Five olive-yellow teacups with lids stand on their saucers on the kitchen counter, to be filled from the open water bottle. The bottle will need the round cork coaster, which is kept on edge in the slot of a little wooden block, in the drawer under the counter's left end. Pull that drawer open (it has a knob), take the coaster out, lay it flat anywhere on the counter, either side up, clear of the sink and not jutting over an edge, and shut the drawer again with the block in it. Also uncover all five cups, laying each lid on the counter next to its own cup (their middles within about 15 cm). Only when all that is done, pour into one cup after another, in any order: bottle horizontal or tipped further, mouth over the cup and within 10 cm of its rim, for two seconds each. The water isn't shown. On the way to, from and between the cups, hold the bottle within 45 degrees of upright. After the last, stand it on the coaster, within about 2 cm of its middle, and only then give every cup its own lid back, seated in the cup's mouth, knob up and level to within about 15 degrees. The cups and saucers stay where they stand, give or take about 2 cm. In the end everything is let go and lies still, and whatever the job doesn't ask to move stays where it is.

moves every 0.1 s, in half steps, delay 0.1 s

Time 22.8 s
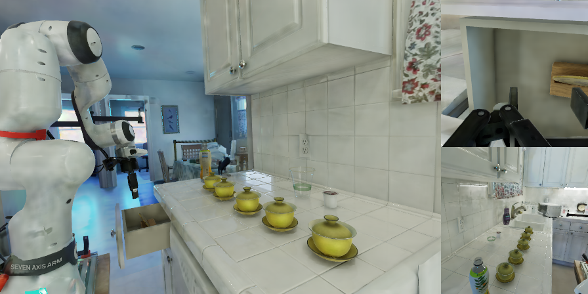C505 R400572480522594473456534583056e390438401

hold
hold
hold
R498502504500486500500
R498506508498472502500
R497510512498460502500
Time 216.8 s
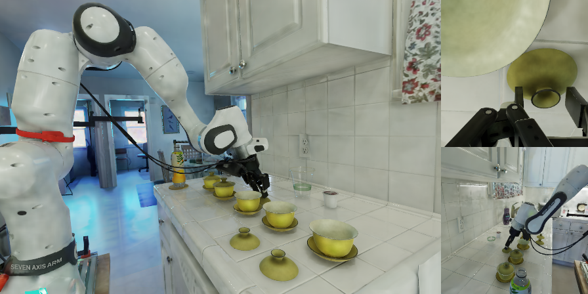C505 R532565450533592521449499586046e426444389

R498494498
R498494498498500498460
R498494496498500498460
R498494496498500498460
R498496496498500498466
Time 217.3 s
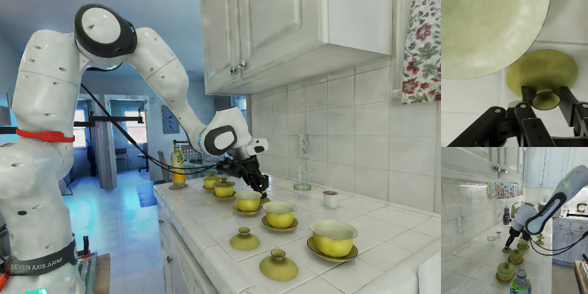C505 R532565450534591521449499586028e427444390

R494500494498500500471
R494500494498500500471
R494500496498502500471
R494500496
R494500496
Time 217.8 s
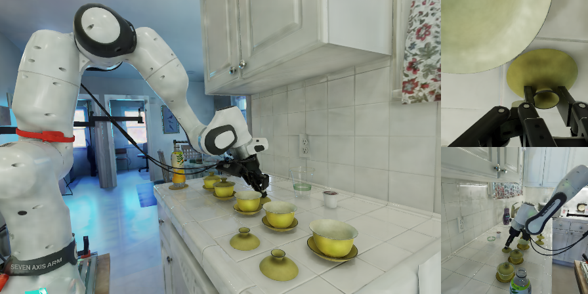C505 R532565450535592520449500586028e427444390

R494500498
R496498498
R496460498
R496422498
R494382496
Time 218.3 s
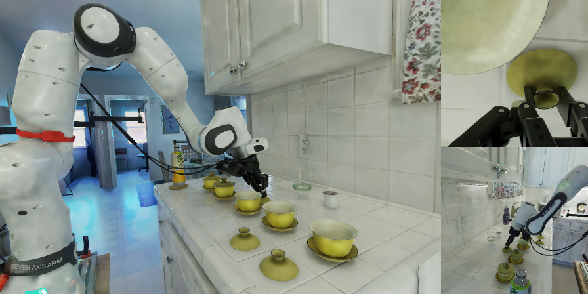C505 R532563450535591520449500586028e424442389

R494354498
R481374475
R466408454
R461448448
R453482432500496504490
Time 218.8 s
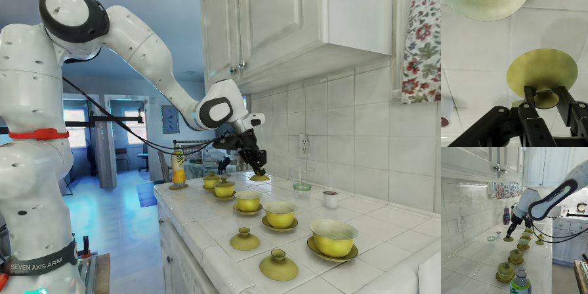C505 R530541445536591519451501587028e412437384

R448500422500494504490
R444506417500494504490
R459502436500494502490
R461498444
R466498450
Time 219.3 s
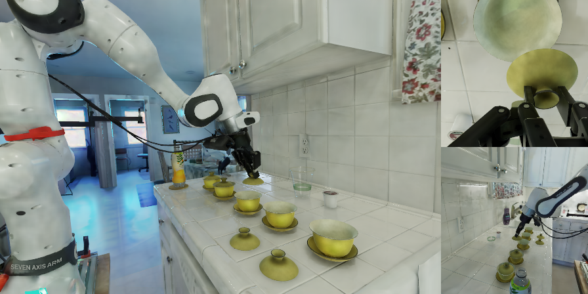C505 R522543433534592519451500587028e403435380

R468498451
R472498455
R478496461502496496490
R487494475502496496490
R493500482502496496490
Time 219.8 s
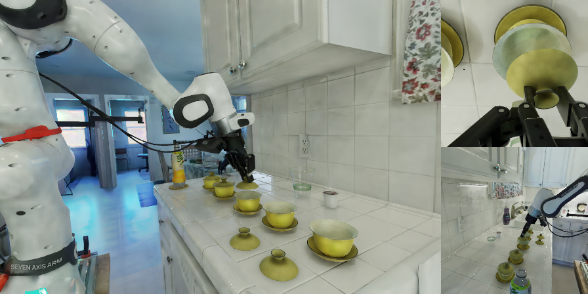C505 R517544425533593519451500587028e397434377

R500504490502494496490
R504510492502494496490
R506512494502496496490
R508514494502496496490
R510514496502496496490
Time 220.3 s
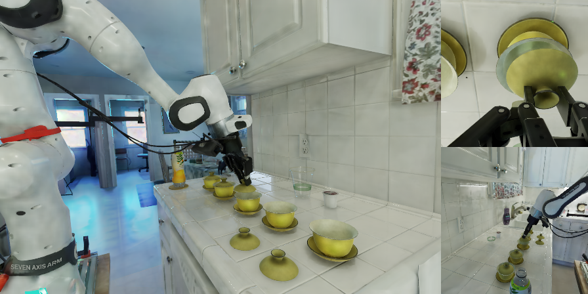C505 R515546424533593519451500587028e396434377

R512510497502496496490
R514506499502496496490
R514502501502496496490
R516500501502496496490
R516500501502496496490
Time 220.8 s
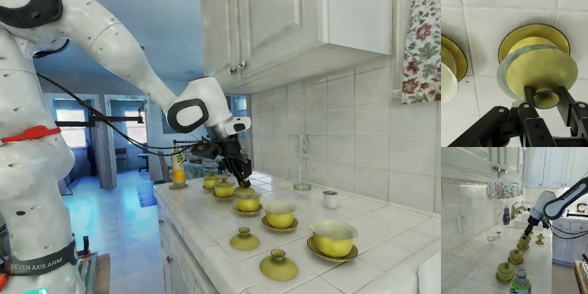C505 R515547423534592519451500587028e396434377

R512502501
R510502500
R508500502
R506498504
R504498506
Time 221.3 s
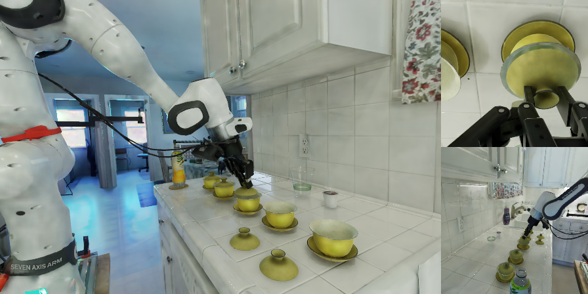C505 R516548423535592520450500586028e397434377

R502496506
R502498504
hold
hold
hold
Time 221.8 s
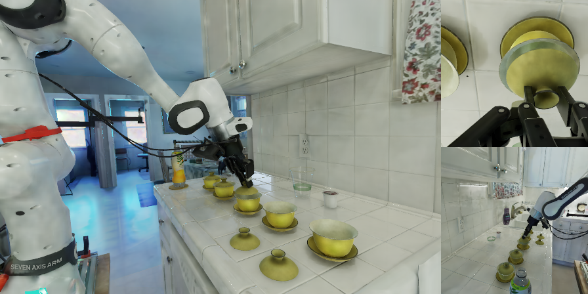C505 R516547423535592520449500586028e398434378

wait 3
R502502502
R508504504
R508510504
R506518504
R504522502
R504522502
R504520502
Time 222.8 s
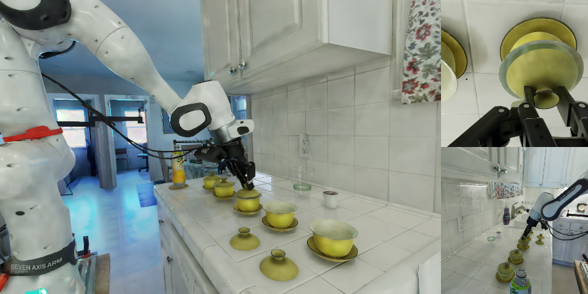C505 R517550424534592520450500586028e400434378

R502518504
R502514502
R500510502
R500506502
R498506502
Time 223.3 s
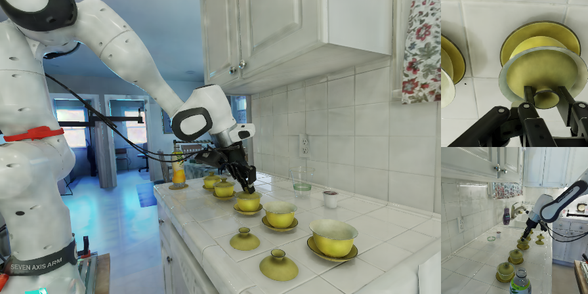C505 R518552424534592520450500587028e402434379

R498504502
R498504502
R498504502500498498517
R496504500500498500517
R496504500500498500517
R496502500500498500511
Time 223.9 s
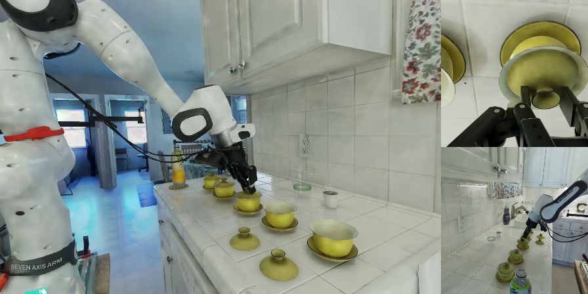C505 R518553424534592520449500586043e402434379

R496500500
R496498500
R496498498
R496498496
R498498496
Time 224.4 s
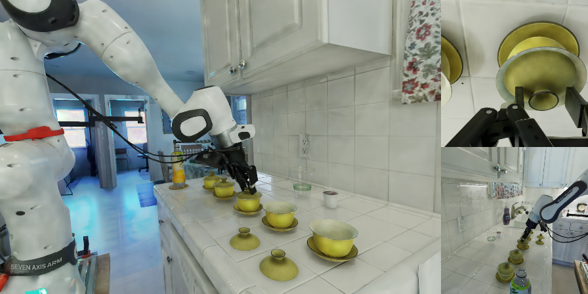C505 R518553424534592520449500586045e403435379

R498498496
R498498498
hold
R496460496
R496424490498500502500
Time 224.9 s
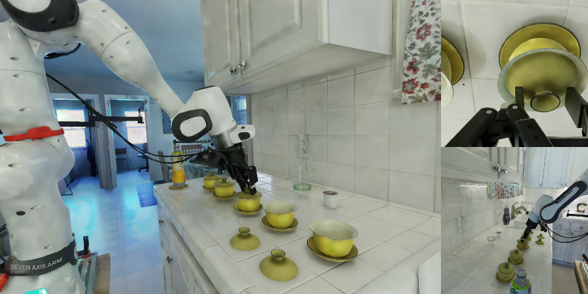C505 R518553424534592520449500586045e401434378

R488418463
R483426435496502508500
R480444415494502508500
R477468401492500508500
R475488395490500508500
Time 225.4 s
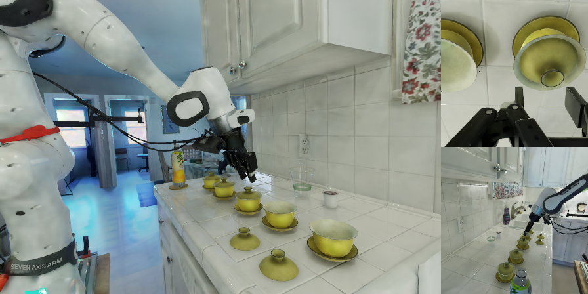C505 R517540415534592521450499586045e392433374

R471498393490498510500
R469504393490498510500
R469502393492498510500
R469502393492498508500
R471518399492498508500
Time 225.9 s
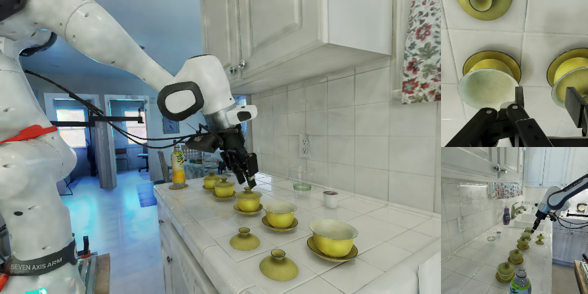C505 R513541397530593519449499586045e387433371

R472534405490500508500
R474546417490500508500
R479538439492498508500
R488538455492498506500
R496540464492498504500
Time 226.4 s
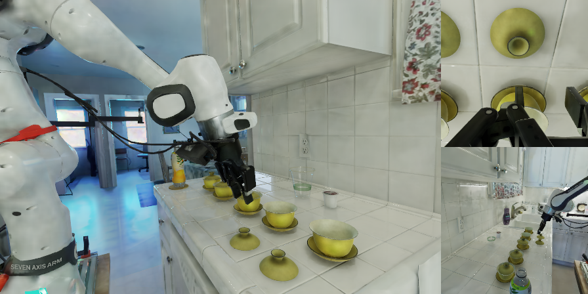C505 R509547385526595518449498586045e387434369

R500542468492500502500
R505542470494500502500
R505538474
R507532478
R507526482
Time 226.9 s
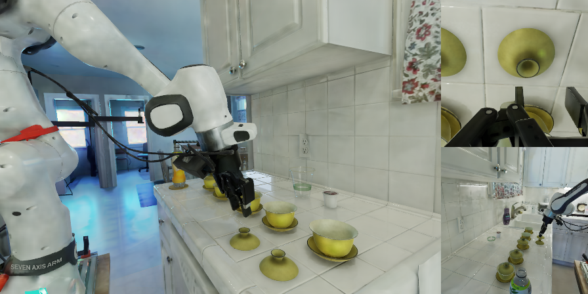C505 R508554381525595516449499586045e390433369

R507524484
R507522486
R507522488
R508516490
R508512494
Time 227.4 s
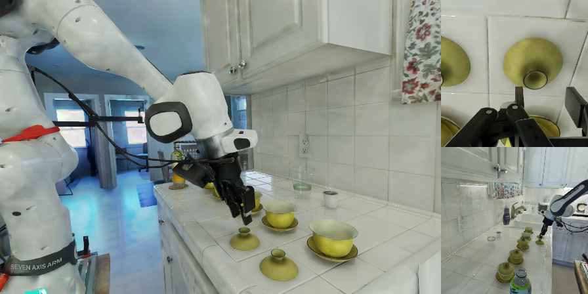C505 R507557379525596516449499586045e392433369

R508506496
R508504496
R508504496
R508504496
R508504498
R508502498
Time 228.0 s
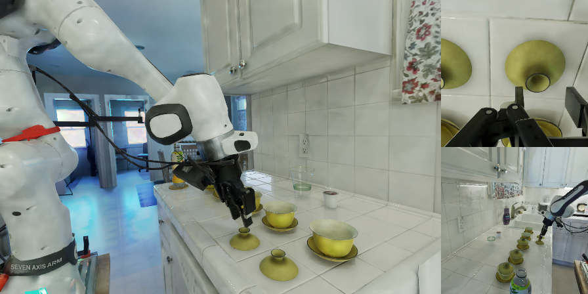C505 R508558379525596515449500586045e393433370

R506502498
R506498500
R506498500
R506496500
hold
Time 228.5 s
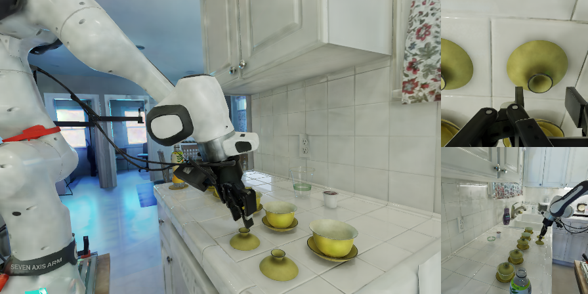C505 R508558379525596515449500586045e394433370

hold
hold
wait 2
R500520500
R502540500
R502548500
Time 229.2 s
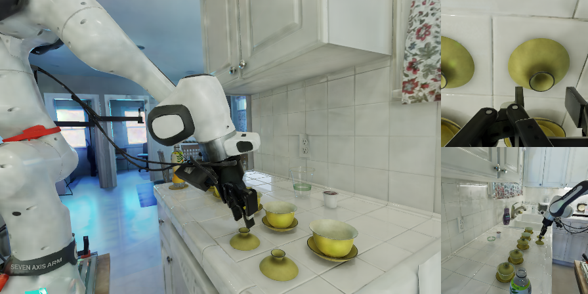C505 R509559379525596515449499586045e395434370

R504548500
R504532498
R502516498
hold
R502496500
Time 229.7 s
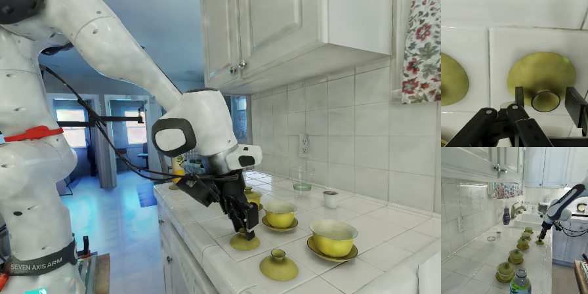C505 R509565379524596515449499586045e400434371

R502494500500500498460
R500494500500500498460
R500496500500500498460
R498496500500500498467
R498496500500500498471
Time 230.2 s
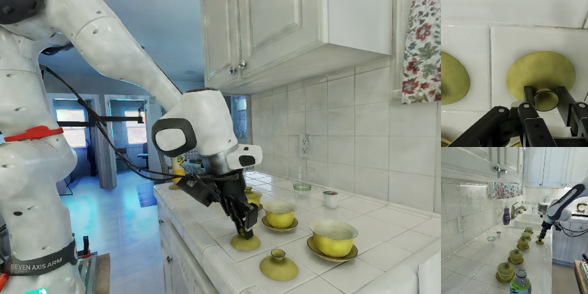C505 R509565378524596515449499586028e401434371

R498496500500500498471
R498496500500500498471
R496498502
R496498502
R494498500
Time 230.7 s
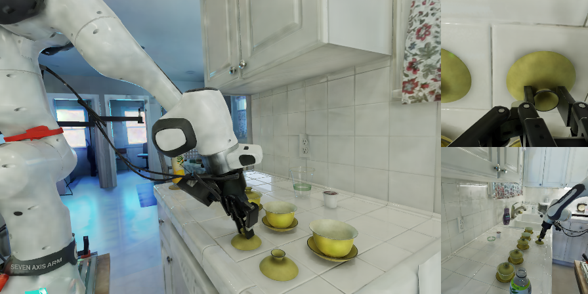C505 R509565379525596515449500586028e399434371

R494498500
R494462500
R496424500
R494386500
R492360496
R518366509500504504490
R543384524498506506490
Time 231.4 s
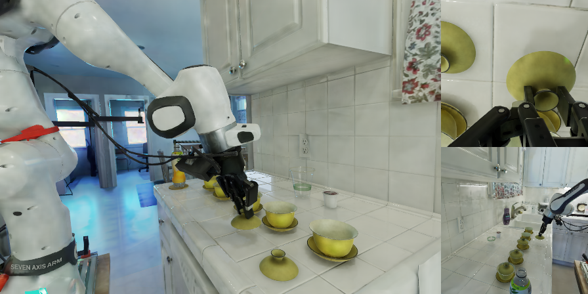C505 R510547380527595517447500585028e391433369

R564424537496506506490
R578458542494506508490
R584482542492504510490
R592494542493504512490
R596496546495504512490
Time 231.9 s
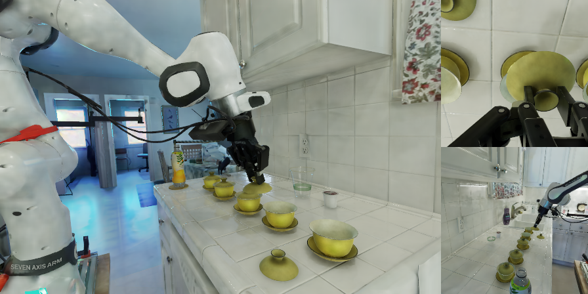C505 R521534388529594517447501585028e391434370

R594498544495504512490
R578518534494504510490
R559540525496504510490
R539556514496506510490
R526560509496506508490
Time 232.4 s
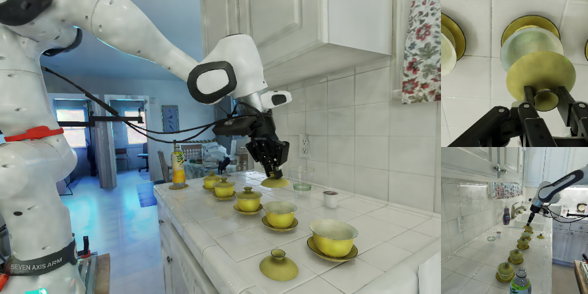C505 R532536394526595516447501585028e402434373

R522552507498506506490
R520538507498506504490
R516532509500506502490
R516530509
R512530509
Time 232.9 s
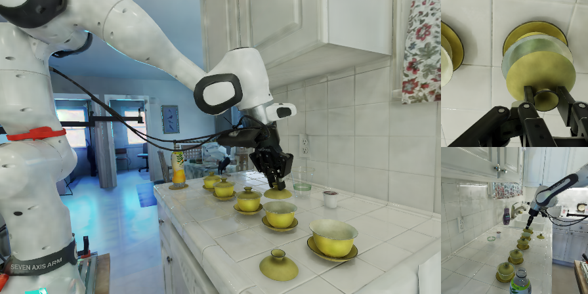C505 R533542394526596515447501585028e407435375

R510534510
R508536508
R506536508
R506530508
R506524508
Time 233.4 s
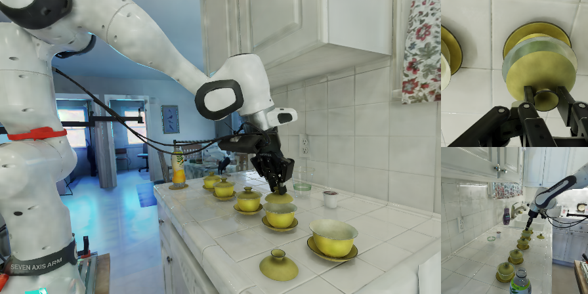C505 R534545394526596514448501586028e409436375

R506518508
R506516508
R506514508
R506510504
R506504500
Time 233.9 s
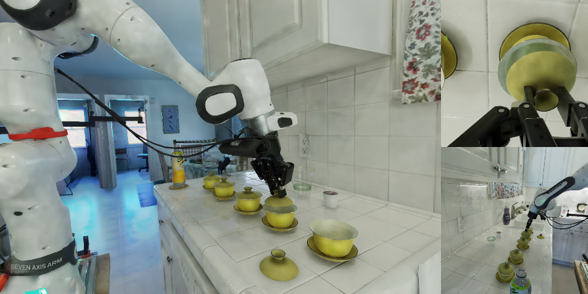C505 R534548395525596515448500586028e411436376

R506498496
R506496496
R506494498
R504496500
hold
